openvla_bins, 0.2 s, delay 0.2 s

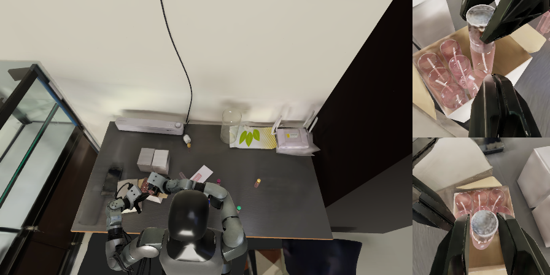R -254 225 1023, -78 10 62, 33 -78 53, 22. L -277 272 1036, 66 -14 74, 62 67 -42, 0. Camera 1103, 1 -56 -83

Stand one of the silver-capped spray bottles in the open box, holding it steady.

128 131 132 128 128 128 37 127 128 128 128 128 128 0
